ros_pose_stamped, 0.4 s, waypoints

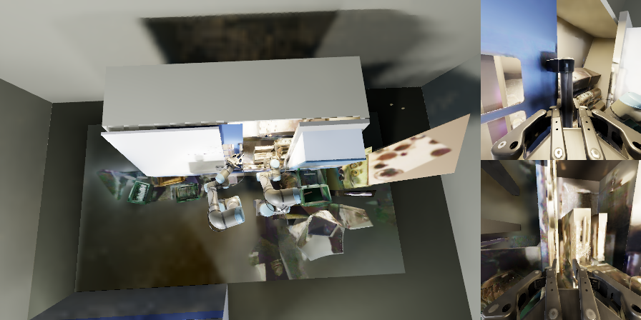R 463 -287 228, 18 1 -98, 98 6 18, 36. L 487 21 553, 76 -59 -27, -55 -80 22, 28. Camera 162 34 2226, 16 0 -99, 2 -100 0
right_pose: {position: {x: 0.4631, y: -0.2869, z: 0.2281}, orientation: {x: 0.681, y: 0.727, z: 0.064, w: 0.061}}
right_gripper: {position: 0.0356}
left_pose: {position: {x: 0.4869, y: 0.0206, z: 0.5530}, orientation: {x: 0.779, y: -0.170, z: 0.543, w: 0.262}}
left_gripper: {position: 0.0276}

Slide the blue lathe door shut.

right_pose: {position: {x: 0.3720, y: -0.3134, z: 0.2663}, orientation: {x: 0.679, y: 0.724, z: 0.091, w: 0.082}}
right_gripper: {position: 0.0359}
left_pose: {position: {x: 0.4888, y: -0.0018, z: 0.5526}, orientation: {x: 0.779, y: -0.170, z: 0.544, w: 0.262}}
left_gripper: {position: 0.0273}
